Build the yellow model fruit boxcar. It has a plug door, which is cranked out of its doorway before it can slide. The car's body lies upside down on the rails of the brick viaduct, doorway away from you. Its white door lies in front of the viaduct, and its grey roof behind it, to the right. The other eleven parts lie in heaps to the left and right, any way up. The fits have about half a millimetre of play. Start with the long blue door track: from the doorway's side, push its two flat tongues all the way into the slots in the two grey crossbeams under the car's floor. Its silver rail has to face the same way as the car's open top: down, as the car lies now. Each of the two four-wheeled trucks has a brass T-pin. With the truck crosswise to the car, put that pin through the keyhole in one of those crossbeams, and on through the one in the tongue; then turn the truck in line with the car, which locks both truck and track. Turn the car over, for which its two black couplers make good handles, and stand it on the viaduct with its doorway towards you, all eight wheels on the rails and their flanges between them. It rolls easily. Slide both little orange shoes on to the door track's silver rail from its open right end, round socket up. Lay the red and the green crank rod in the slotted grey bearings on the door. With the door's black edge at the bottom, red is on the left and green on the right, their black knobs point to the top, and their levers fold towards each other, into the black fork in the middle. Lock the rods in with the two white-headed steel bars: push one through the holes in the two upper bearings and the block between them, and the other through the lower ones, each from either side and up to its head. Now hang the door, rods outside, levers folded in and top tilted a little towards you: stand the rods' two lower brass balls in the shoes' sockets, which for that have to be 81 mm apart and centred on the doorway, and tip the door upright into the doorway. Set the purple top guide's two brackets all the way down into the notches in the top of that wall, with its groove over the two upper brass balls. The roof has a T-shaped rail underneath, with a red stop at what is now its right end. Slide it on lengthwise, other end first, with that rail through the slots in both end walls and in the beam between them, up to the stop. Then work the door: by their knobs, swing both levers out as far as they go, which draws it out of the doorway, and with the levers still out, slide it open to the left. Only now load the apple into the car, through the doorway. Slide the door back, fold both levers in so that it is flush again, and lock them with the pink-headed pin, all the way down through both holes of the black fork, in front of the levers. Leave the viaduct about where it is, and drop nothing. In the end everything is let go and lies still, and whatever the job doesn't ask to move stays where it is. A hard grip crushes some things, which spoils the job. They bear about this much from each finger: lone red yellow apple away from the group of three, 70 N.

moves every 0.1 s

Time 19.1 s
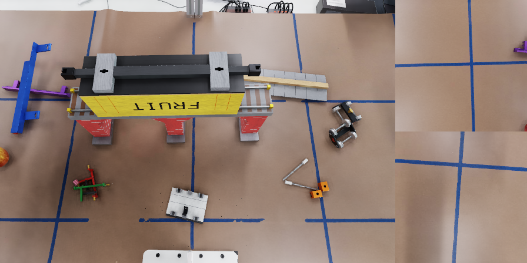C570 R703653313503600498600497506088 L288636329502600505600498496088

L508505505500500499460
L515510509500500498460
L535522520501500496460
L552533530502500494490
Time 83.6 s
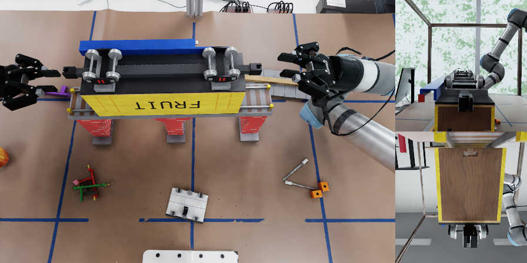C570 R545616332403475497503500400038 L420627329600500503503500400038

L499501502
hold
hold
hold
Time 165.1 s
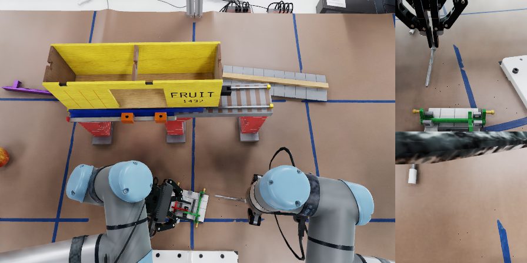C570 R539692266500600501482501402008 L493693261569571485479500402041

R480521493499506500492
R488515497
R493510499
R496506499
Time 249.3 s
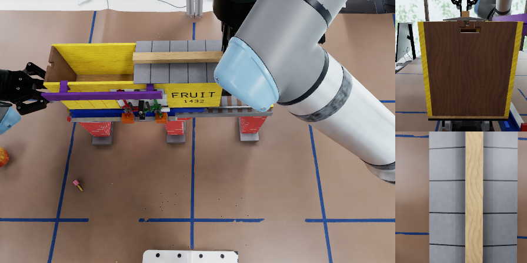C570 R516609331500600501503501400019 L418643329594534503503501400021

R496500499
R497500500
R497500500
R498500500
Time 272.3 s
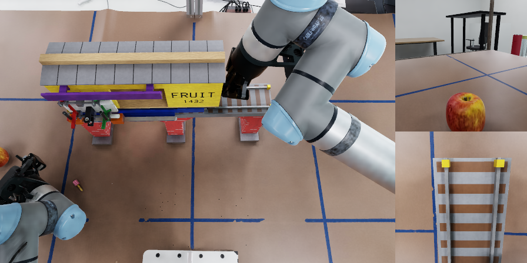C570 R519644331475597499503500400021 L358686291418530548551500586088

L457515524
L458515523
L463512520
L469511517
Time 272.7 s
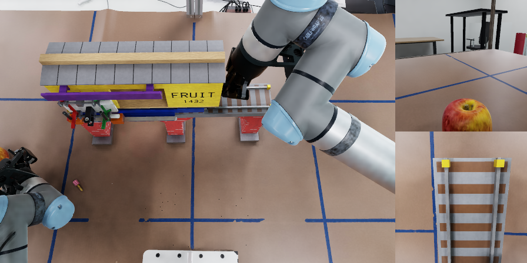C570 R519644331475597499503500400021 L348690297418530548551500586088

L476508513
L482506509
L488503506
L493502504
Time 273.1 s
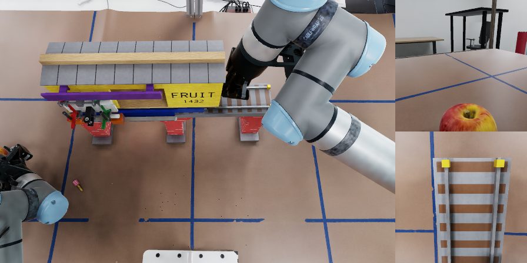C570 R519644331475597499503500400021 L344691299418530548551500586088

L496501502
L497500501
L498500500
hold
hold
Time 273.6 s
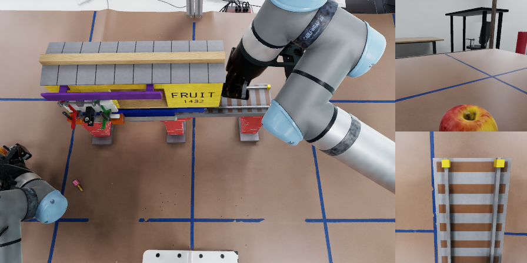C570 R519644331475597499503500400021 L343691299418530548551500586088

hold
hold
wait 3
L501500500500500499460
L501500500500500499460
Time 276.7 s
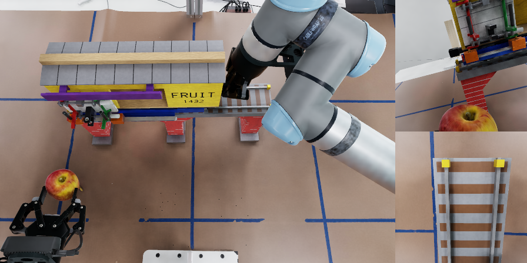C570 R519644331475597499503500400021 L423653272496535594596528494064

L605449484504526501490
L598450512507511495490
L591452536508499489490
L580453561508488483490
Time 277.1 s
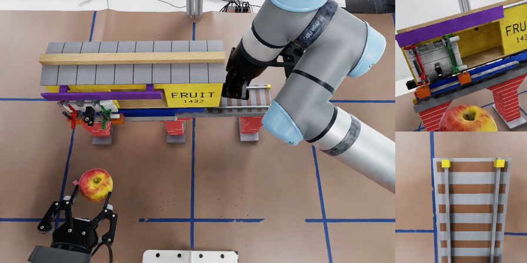C570 R519644331475597499503500400021 L446641272509531595595525483064

L571455578507481478490
L561458584506480478490
L553462585504480478490
L541471570503486483490
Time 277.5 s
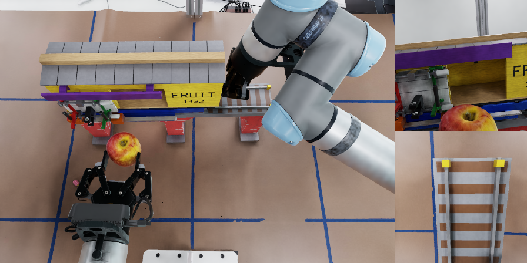C570 R519644331475597499503500400021 L462631291499525597600508499064

L531479554502490488490
L521487535501495493490
L513493521501497496490
L507497511
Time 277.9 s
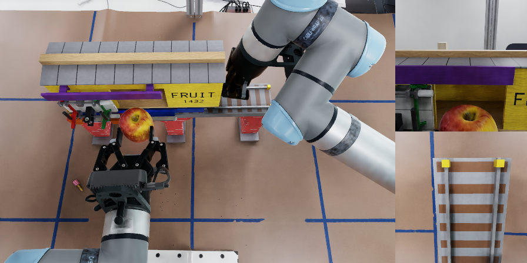C570 R519644331475597499503500400021 L467627301495524597600501506064

L504499505
L502499502
L502500501
hold
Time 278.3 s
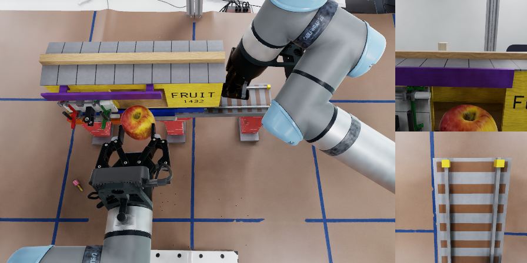C570 R519644331475597499503500400021 L468627302494524597600500506064

hold
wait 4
L499500506
L499500513
L499500525
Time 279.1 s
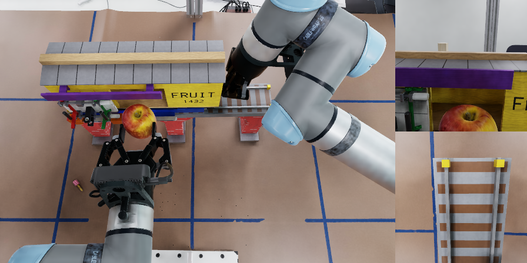C570 R519644331475597499503500400021 L468627303494524597600500506064

L498501535
L498501543
L498501548
L498501547
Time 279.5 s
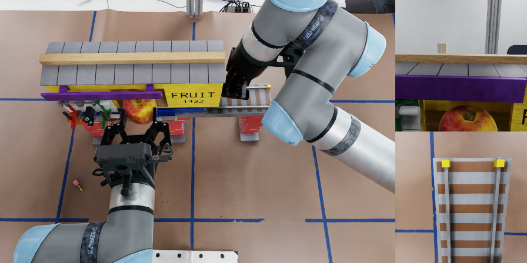C570 R519644331475597499503500400021 L468627313494524597600500506064

L498501545
L498502536
L499503529
L499504520
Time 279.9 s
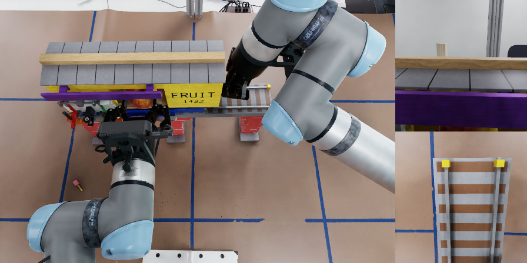C570 R519644331475597499503500400021 L468628322494524597600500506064

L499504514
L500504508
L500503505
L500502503500501500514
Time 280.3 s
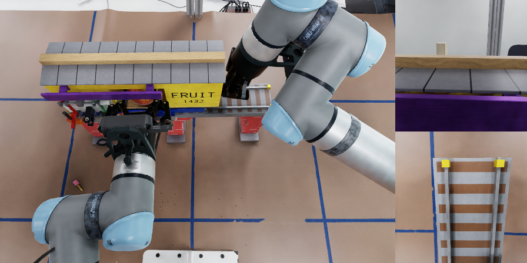C570 R519644331475597499503500400021 L468629325494524597600500506064

L500501501500501500505
L500501500500500500505
L499501500500500501505
L499503496
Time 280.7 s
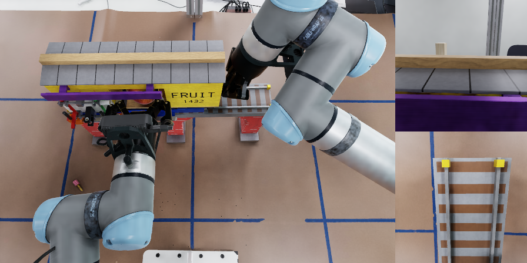C570 R519644331475597499503500400021 L468629325494524597600500506069

L500505491
L500507486
L501508481
L501506482500500499481
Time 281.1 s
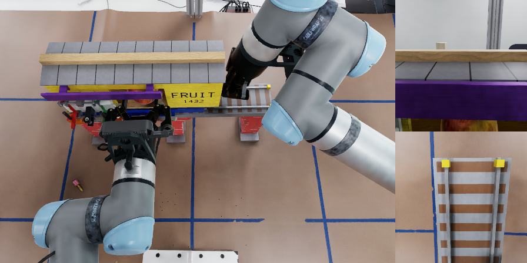C570 R519644331475597499503500400021 L467631322494524597600501506069

L501505485500500499481
L501502491500500499481
L500501496
L500500501
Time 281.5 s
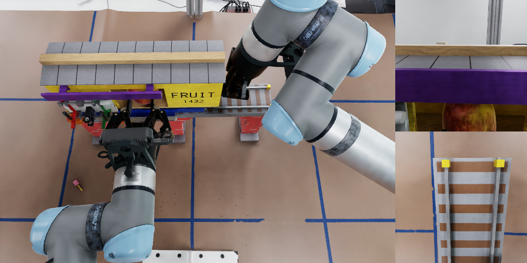C570 R519644331475597499503500400021 L468632320494524597600500506050

L500499506
L500499509
L499500512
L500500511
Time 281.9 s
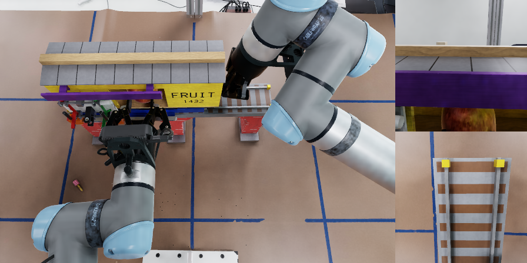C570 R519644331475597499503500400021 L467632322494524597600500506050

L500500510
L500500507
L500500505
L501500503
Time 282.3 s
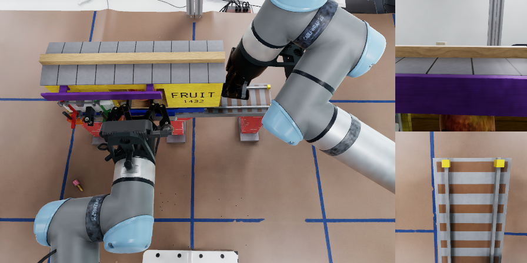C570 R519644331475597499503500400021 L467632323494524597600500506050

hold
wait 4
L501499496
L500498492
L501495479
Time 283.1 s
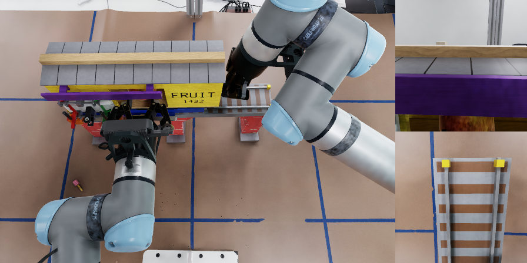C570 R519644331475597499503500400021 L467632324494524597600500506050

L502492467
L501487451
L499484439499500500500
L480482440496501499500
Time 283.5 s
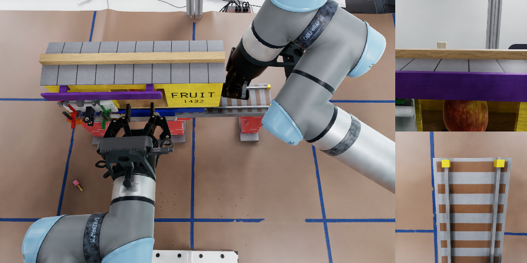C570 R519644331475597499503500400021 L468629313494524597600500506050

L461481445494502498500
L435481457491503498500
L415481468489503499500
L418483478489503500485
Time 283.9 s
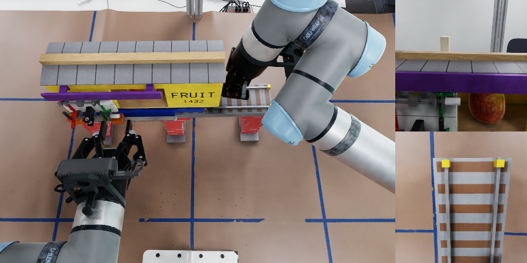C570 R519644331475597499503500400021 L455625302496531595600499504050

L427485485490503501485
L450488491493502501485
L469492495496502501490
L484495497
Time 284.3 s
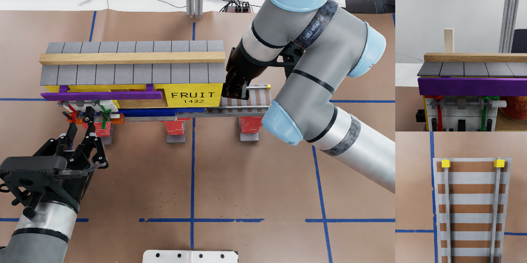C570 R519644331475597499503500400021 L441622299497537593600500503035

L492497498
L496498499
L498499499
hold
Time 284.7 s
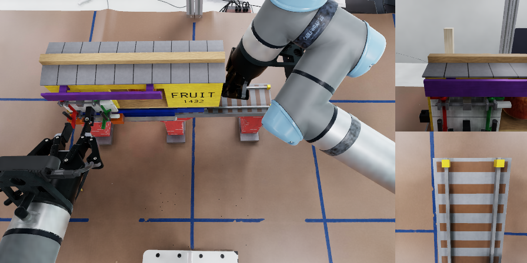C570 R519644331475597499503500400021 L439622299498537593600500502035

hold
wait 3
L501502504
L500503508
L500506516500499500509
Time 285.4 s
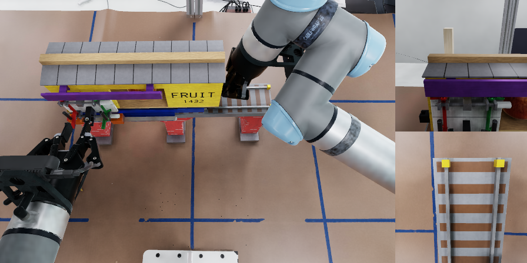C570 R519644331475597499503500400021 L439622300498537593600500502035

L499510522500499500509
L499510524500499500509
L499510525500500500509
L500509522
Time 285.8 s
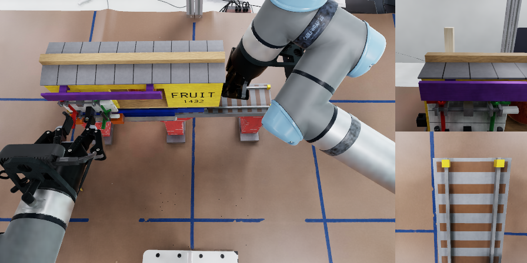C570 R519644331475597499503500400021 L439624305498537593600500502044

L500508520
L500506515
L500505511
L502503507
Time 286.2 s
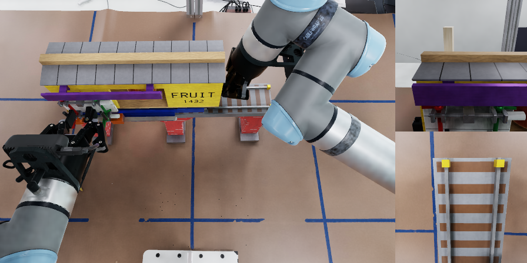C570 R519644331475597499503500400021 L439625308498537593600500502044

L505502504
L516502503
L525501502
L536502502
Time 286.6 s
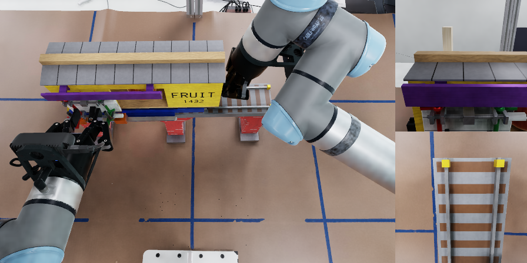C570 R519644331475597499503500400021 L442626309498537593600500502044

L544501502
L549501502
L552501502
L552501502
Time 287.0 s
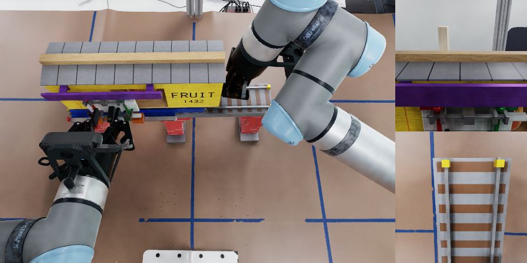C570 R519644331475597499503500400021 L453626310498537593600500502044

L551500502
L544500502
L537500501
L527500501
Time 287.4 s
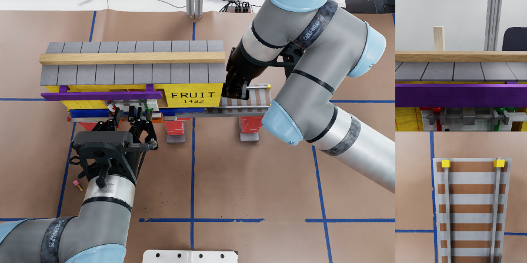C570 R519644331475597499503500400021 L464626310498537593600500502044

L519501501
L512501500
L507501500
L504501500
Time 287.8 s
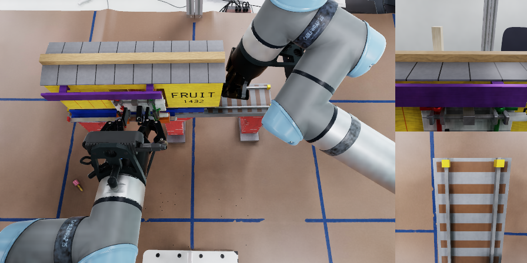C570 R519644331475597499503500400021 L468626310498537593600500502044

L502500500
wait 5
L500499497
L500498494
L500496489
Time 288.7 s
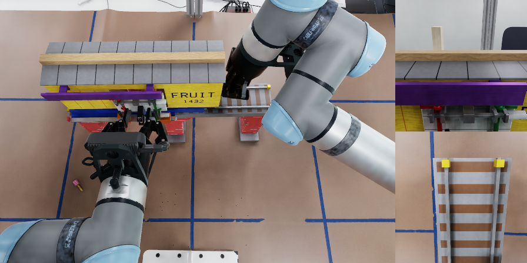C570 R519644331475597499503500400021 L468626310498537593600501502044

L500493485
L500493487500500500540
L500494489500500500540
L500496493500500500540
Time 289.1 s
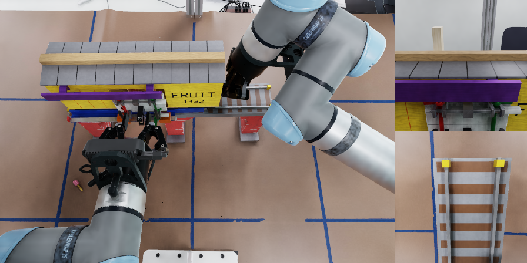C570 R519644331475597499503500400021 L468625306498537593600501502052

L500497496500500499540
L500499501500500499528
L499500505500500499513
L499503512
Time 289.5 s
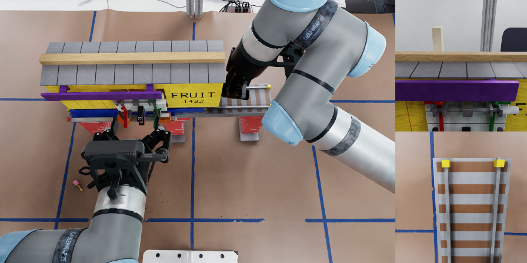C570 R519644331475597499503500400021 L468624306498537593600500502086

L498506518
L498508519
L498508519
L498507514
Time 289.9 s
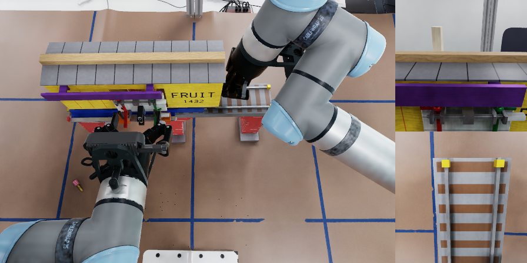C570 R519644331475597499503500400021 L468625310498537593600500502088

L498505510
L499503507500500501493
L499501506500500501493
L499500505500500501485
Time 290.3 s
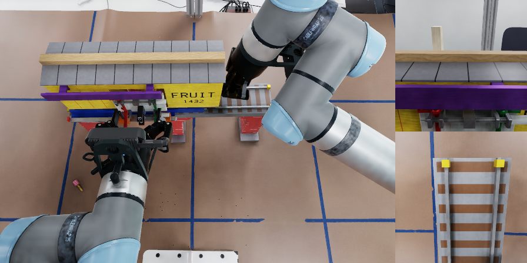C570 R519644331475597499503500400021 L468626312498537593600500502084

L499499504500500500485
L499499504500500500485
L499499504500500500485
L499499504500500500486
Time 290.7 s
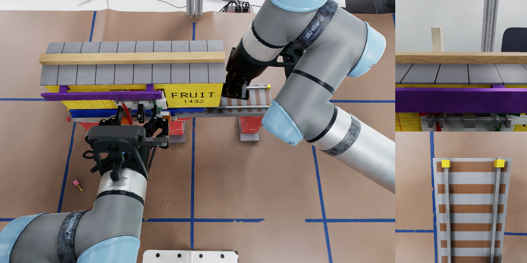C570 R519644331475597499503500400021 L468626313498537593600500502070

L500498504500500500487
L500498504500500500486
L500498504500500500488
L500498504500500500489
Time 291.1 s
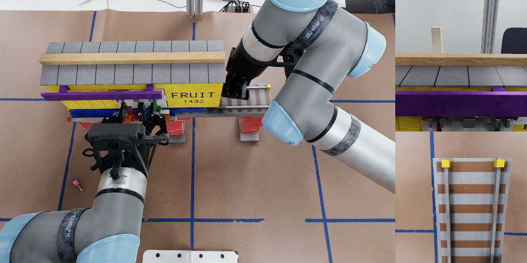C570 R519644331475597499503500400021 L468626313498537593600500502056

L500498504500500500490
L500499503500500500491
L499499503500500500492
L499500502500500500493
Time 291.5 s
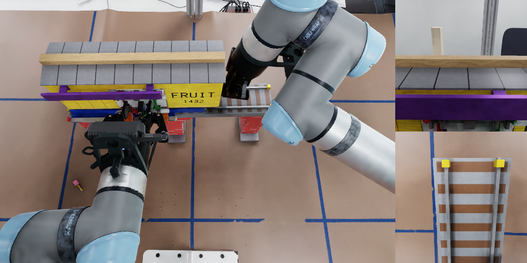C570 R519644331475597499503500400021 L468625314498537593600500502047

L499500501500500500493
hold
hold
hold
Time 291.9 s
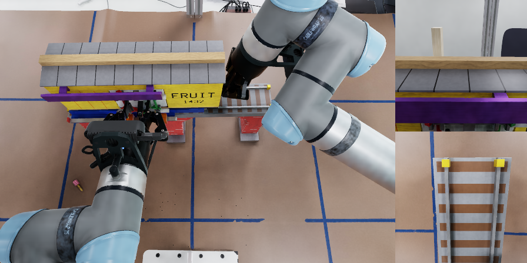C570 R519644331475597499503500400022 L468625314498537593600500502043

hold
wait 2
L500501500500500500509
L500501500500500500509
L500501500500500500509
